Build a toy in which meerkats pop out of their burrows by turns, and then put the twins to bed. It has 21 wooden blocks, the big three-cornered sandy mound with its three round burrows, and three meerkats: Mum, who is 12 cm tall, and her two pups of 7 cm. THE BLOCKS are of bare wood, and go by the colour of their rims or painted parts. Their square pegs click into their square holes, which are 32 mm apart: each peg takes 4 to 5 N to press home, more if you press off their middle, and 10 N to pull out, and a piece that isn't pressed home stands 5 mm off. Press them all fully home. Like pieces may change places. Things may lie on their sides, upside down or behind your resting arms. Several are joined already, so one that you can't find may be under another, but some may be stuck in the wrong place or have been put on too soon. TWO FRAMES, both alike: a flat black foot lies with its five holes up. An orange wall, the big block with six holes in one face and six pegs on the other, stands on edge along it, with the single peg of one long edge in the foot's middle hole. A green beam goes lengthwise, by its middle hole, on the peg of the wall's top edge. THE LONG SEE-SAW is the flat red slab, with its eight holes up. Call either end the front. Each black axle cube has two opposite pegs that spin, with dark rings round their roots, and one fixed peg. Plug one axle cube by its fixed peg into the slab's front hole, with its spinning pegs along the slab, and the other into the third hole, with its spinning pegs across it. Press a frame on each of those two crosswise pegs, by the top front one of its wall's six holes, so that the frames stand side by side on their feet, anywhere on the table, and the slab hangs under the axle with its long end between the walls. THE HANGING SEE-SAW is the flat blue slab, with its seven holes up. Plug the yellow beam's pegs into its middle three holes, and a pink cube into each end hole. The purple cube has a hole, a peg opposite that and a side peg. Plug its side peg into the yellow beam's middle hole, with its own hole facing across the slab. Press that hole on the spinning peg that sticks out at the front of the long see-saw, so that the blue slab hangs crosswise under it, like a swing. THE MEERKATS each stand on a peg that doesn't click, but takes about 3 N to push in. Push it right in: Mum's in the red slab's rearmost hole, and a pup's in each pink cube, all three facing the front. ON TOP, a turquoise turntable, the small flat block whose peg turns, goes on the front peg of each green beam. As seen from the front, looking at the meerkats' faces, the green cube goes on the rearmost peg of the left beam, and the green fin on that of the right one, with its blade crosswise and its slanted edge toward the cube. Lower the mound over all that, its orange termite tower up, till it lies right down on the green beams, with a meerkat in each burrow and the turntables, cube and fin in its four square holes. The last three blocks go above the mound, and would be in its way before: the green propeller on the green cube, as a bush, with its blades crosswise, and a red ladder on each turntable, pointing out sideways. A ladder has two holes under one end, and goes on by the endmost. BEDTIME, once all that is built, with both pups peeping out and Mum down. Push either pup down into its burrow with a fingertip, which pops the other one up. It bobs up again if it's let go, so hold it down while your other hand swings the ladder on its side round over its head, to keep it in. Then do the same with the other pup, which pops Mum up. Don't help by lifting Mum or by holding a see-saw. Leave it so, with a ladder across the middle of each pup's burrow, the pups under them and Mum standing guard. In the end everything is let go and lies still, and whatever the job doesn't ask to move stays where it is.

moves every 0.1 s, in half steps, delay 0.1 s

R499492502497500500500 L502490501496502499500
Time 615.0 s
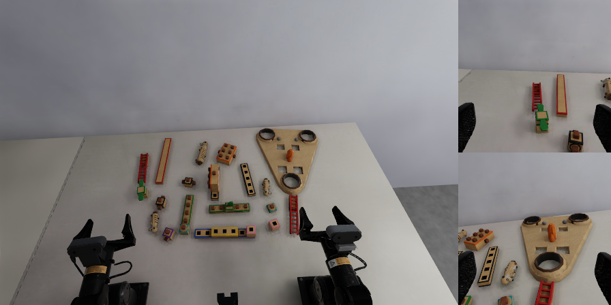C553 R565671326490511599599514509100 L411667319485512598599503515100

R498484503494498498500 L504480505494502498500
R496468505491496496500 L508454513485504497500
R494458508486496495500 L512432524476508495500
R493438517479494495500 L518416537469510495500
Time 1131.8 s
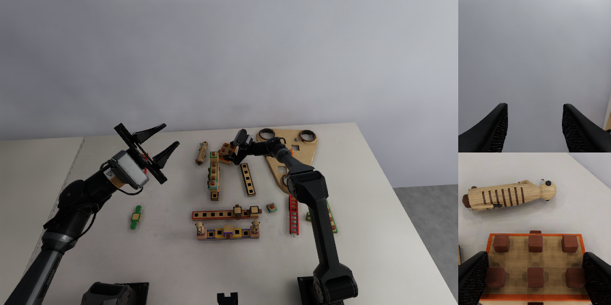C553 R497713417420551532537499593077 L466604345576484563548578461046

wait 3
R500494500 L506498509501498491500
R498486499 L512496518503498482500
R498472499 L515514540500488473495
R498456499 L517538562493480468495
R498446499 L513568568485474477492
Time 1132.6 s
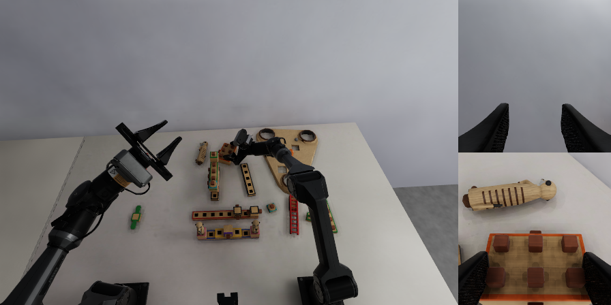C553 R497713417420551532537499593077 L468601346574476563555575464044

R498438499 L508584565478472486494
R497434500 L509588556476476492500
R492430501501500506490 L512594545476478500495
R485424504500500507490 L512598535475482504495
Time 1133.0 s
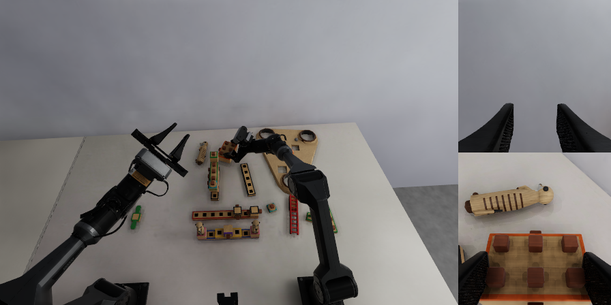C553 R497709417421552533538500592077 L470614356560476576569564467035

R481420506499500509490 L512602531473482507500
R485430504500498507490 L509576521479488505500
R483420503499500509490 L509578514479490509500
R482406502497502508490 L511586508477490511500
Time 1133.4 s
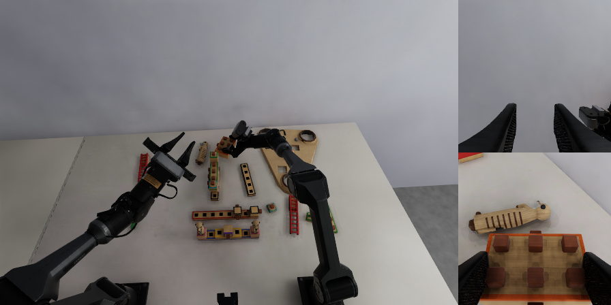C553 R495703419420551533540503592077 L471626360553487584571562465031

R478392504496504509490 L515602506474490516500
R482408502497502508490 L511582505481492513500
R486404499497504508490 L509582501481494513500
R488398496494506508490 L511586495478494514500
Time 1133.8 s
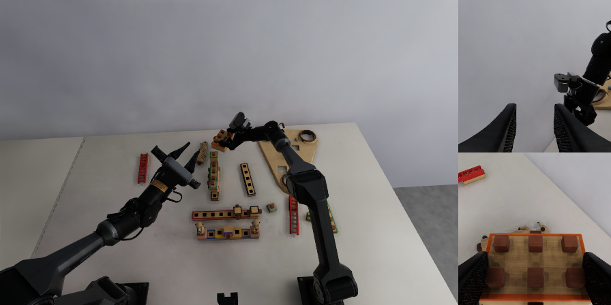C553 R493693420420550534542506591077 L473637361550498587569562462031

R487390498493508507490 L513596492476494517500
R487378493491510509490 L511592491477496518500
R490376490491512509490 L509580491481498516500
R492380487490514507490 L508570489482498514500
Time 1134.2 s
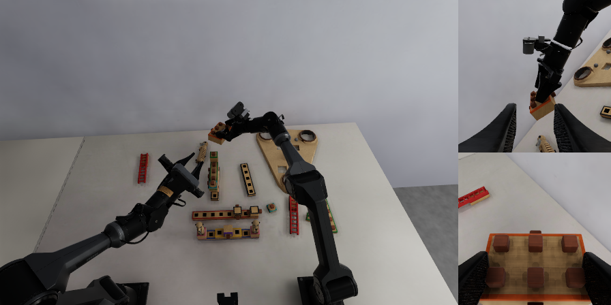C553 R491681421420549535546512588077 L474649360547511588566561457031

R494382484486520509490 L506550492487498511500
R496382478480526510490 L504532495493500507500
R498406479483522510490 L501522498496500505500
R498416476480524510490 L501518498
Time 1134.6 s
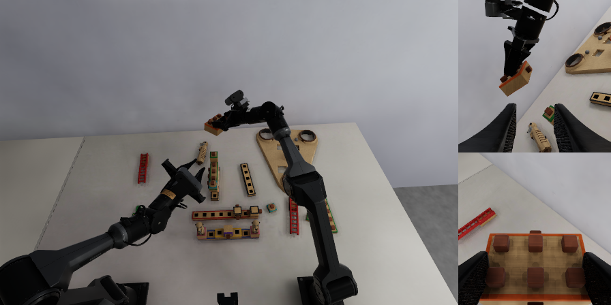C553 R489665419423550539555524580077 L475655359545519587564561453031

R497424473476526510490 L501518498
R494440471470528511490 L501516498
R490454466467528511490 L501516498
R490472463466528510490 L501516498
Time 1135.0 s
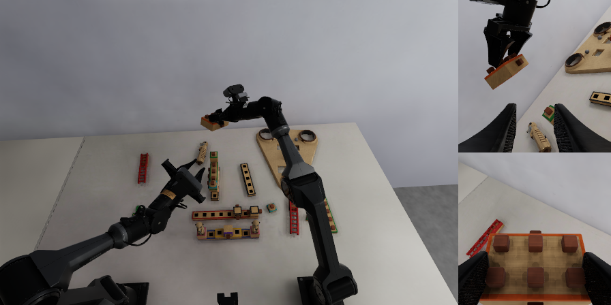C553 R487658415426553542565538566077 L475655358545519587564561453031

R490480463466530510490 L501516498
R491480464466532510490 L501516498
R493476465467532511490 L501516498
R494476464469534512490 L503514500
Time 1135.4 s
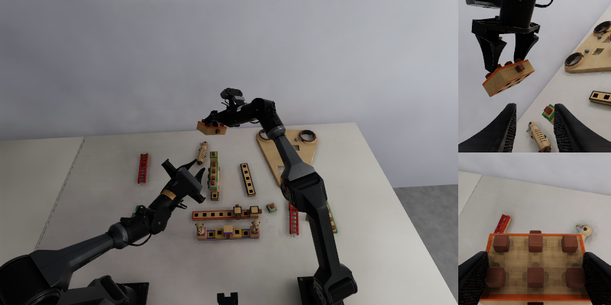C553 R484659408431561539572552545077 L475656358545520587563561453031

R498476462470534511490 L503510500
R499478460473536510490
R498478459473536510490
R499478457473536510490
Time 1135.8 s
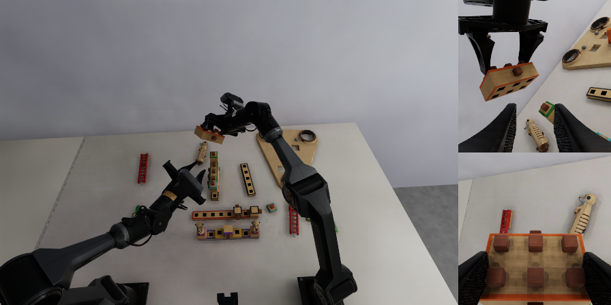C553 R483661400437568538577561520077 L475657358545521587562562452031

R502480457473536510490
R504482454475538511490
R507482453476540510490
R509484450476540510490
